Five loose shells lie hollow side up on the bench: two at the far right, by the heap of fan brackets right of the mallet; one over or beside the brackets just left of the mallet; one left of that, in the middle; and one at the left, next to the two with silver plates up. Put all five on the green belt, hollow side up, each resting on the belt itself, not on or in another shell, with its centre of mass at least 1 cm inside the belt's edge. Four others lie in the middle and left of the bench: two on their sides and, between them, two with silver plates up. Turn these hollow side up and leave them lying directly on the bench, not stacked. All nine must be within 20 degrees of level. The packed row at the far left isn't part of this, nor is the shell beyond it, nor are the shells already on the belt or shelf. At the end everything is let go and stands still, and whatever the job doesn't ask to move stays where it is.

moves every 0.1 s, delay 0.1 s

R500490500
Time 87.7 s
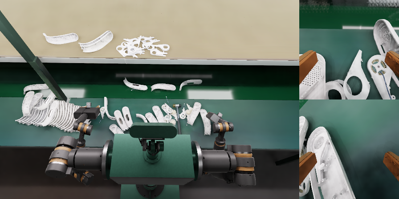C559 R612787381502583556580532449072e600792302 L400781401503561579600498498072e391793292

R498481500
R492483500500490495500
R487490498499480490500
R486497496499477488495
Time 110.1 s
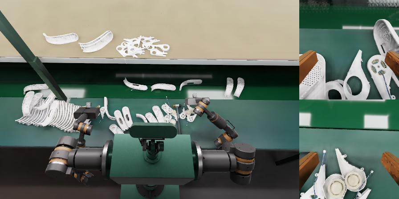C559 R573780409497586551600500505067e624771343 L400781401503561579600498498072e391793292

R444499470500492500500e458510499
R443500469500492501500
R443500469500492501500
R444500470500492500500
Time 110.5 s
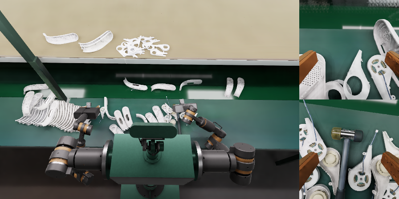C559 R550781397492586550599500516067e607773344 L400781401503561579600498498072e391793292

R444499470500492500500
R446499471500492500500
R449499472500493500500
R461499479500495500500e468500491
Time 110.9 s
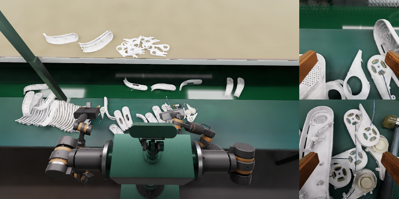C559 R530780386487586549597500526067e594773343 L400781401503561579600498498072e391793292

R471500484500496500500e476501492
R485500491
R496500498
hold
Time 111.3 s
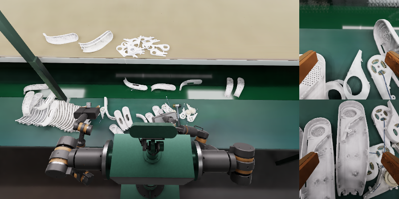C559 R519780381485586548595500531067e585773341 L400781401503561579600498498072e391793292

hold
R500505500
R500511500
R501514500
R501514500
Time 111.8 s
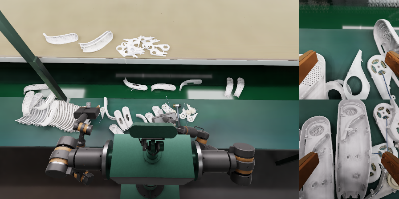C559 R519783381484586548595500531067e586774340 L400781401503561579600498498072e391793292

R501513500
R501513500
R501508500500501500495
R501503500500501500495
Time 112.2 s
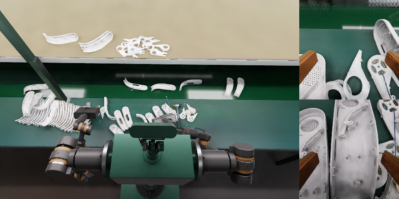C559 R519788381484586548595500530066e589776338 L400781401503561579600498498072e391793292

R500501500500500500491
R500500500500500500491
R500500500500500500491
R500500500500500500491
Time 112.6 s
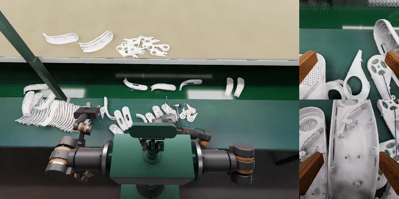C559 R519788381485586549595500530055e589776338 L400781401503561579600498498072e391793292

R500500500500500500491
R500500500500500500491
R500500500500500500491
R500500500500500500495
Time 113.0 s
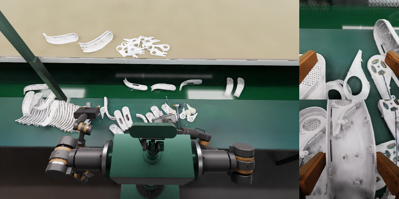C559 R519788381484586549595500531049e589776338 L400781401503561579600498498072e391793292

R500500500500500500495
R500500500500500500495
R500488500500500500505
R501476500
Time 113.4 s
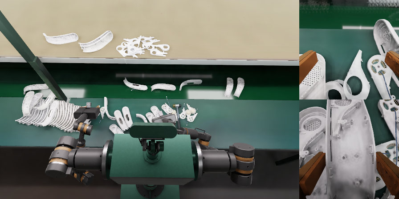C559 R520787381486587548596499530049e588775339 L400781401503561579600498498072e391793292

R508465505500504500500
R515458510500508501500
R527471519500515501500
R538487525500521500500
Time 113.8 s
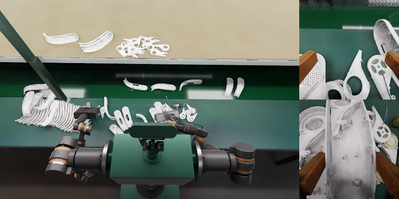C559 R527773385491586550599501517049e584771344 L400781401503561579600498498072e391793292

R539496524500519500500
R537500522500516500500
R544502526500514500500
R551503531500513500500
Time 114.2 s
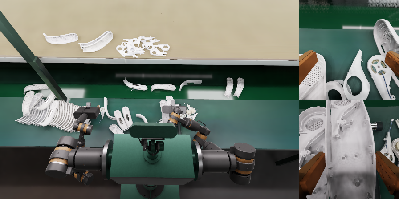C559 R542772394503586550600501494048e588770346 L400781401503561579600498498072e391793292

R555503533500511499500
R556503533500509499500e532502503
R556503534500507500500e534502501
R555504533500505500500
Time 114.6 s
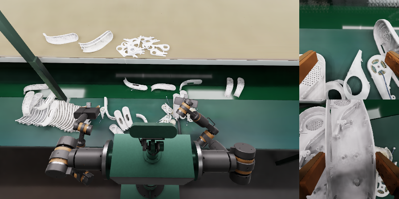C559 R565774408510586549598500478048e601770348 L400781401503561579600498498072e391793292

R556503533500504499500
R557503533500504500500
R557503533
R557503532
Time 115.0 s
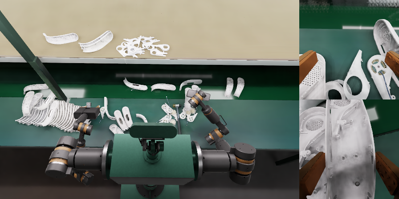C559 R588775421513586549596501473048e617768349 L400781401503561579600498498072e391793292

R556502532500502499500
R557502533
R555503532
R554503531500502500500e519490502
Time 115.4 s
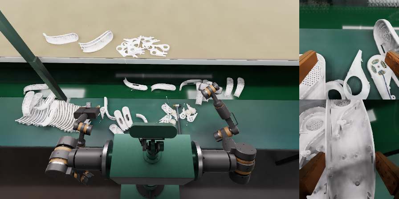C559 R614777437514586549596500472048e631764349 L400781401503561579600498498072e391793292

R551504529e515490503
R548506528
R546509526
R543512524500502500500
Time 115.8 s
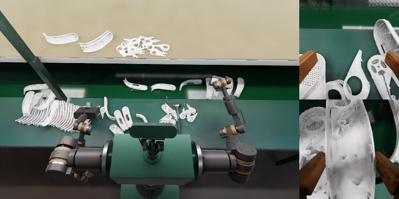C559 R632779448514586549596501471048e637760350 L400781401503561579600498498072e391793292

R525521514
R510528504
R503523500
R500516499
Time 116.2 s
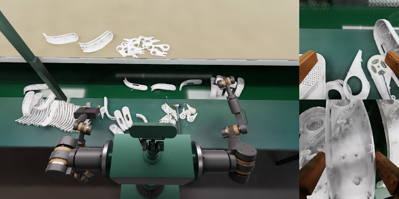C559 R642787453515586548595501468048e640759349 L400781401503561579600498498072e391793292

R500507500500500499519
R500502500499499499519
R500500500499499500512
hold
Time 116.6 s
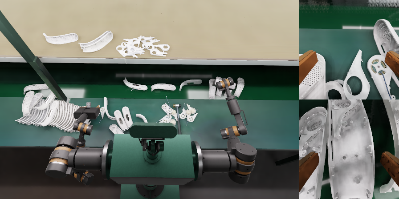C559 R642790453516586548595500469066e640760348 L400781401503561579600498498072e391793292

hold
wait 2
R499488500
R498476499
R481476489501495500500
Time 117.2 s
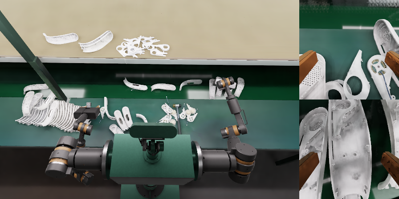C559 R642787452516587547595500469067e640760349 L400781401503561579600498498072e391793292

R464481479501490500500
R455489472500487500500
R452493470500486500500
R450496469500486500500
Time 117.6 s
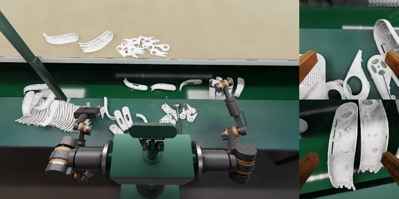C559 R627780444508586550599500483067e639762347 L400781401503561579600498498072e391793292

R448497468500485500500e499509490
R447498467500485500500e499507492
R449498467500486500500
R448498467500485500500
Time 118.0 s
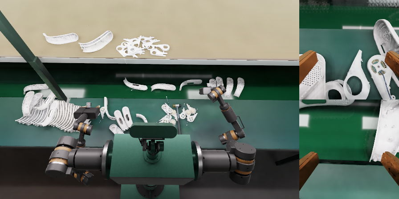C559 R602778428496586550600500508067e636767343 L400781401503561579600498498072e391793292

R447498467500485500500
R447498467500485500500
R446498467500485501500
R447498467500485501500e486503503
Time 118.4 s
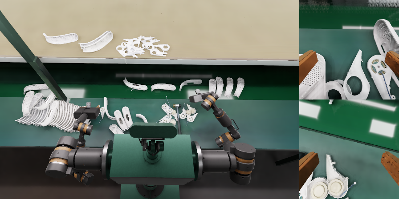C559 R582778416487586549596500527067e630770343 L400781401503561579600498498072e391793292

R447498467500485500500e485501505
R448498467500485500500
R447497467500485500500
R447497467500485500500
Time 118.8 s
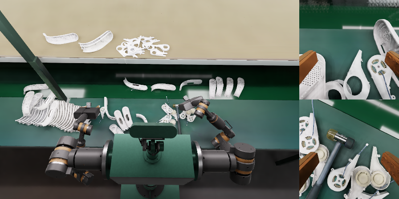C559 R559777402476586544588500548067e622771344 L400781401503561579600498498072e391793292

R446497466500485500500
R447498467500485500500
R448498467500486501500
R450499468500486501500
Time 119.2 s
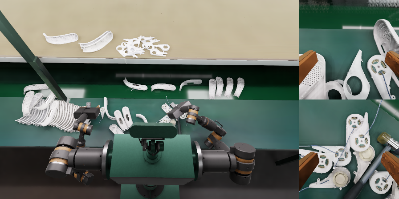C559 R537776389467587538576500565067e610771346 L400781401503561579600498498072e391793292

R451499469500486500500e474495506
R454502471500487500500e476494506
R457505473500488500500
R474514482500492500500
